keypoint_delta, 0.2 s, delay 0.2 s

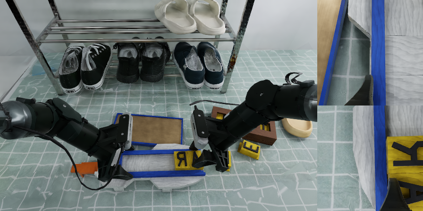R 93 452 254, -51 86 -3, -1 3 100, 43. L -80 468 246, 55 83 2, 3 0 -100, 74. Camera 527, 0 72 69, 100 0 0

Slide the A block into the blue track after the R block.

R483500501498500543499497457 L500500500499500523501500477
